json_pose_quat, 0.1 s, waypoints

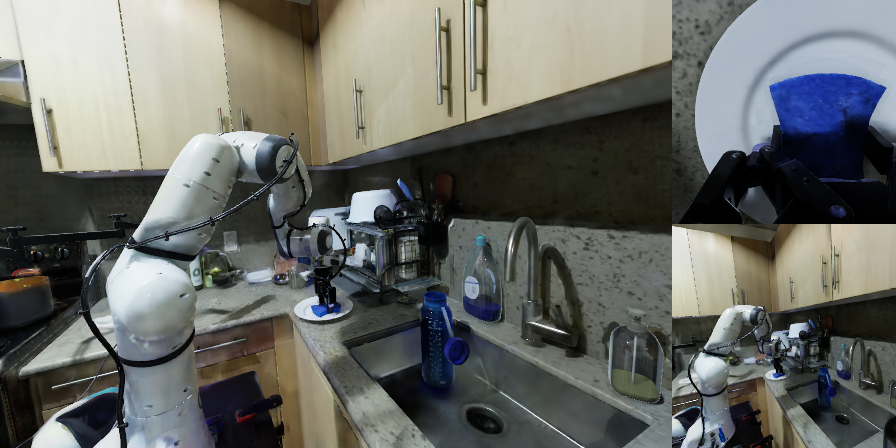R 488 356 17, 0 0 -100, 2 100 0, 66. Camera 77 -565 453, 46 88 -12, 88 -47 -7
{"arm": {"position": [0.488, 0.356, 0.017], "rotation": [0.000, 0.009, 1.000, 0.000], "gripper": 0.066}}

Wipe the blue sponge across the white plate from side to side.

{"arm": {"position": [0.484, 0.369, 0.017], "rotation": [-0.001, 0.012, 1.000, -0.002]}}
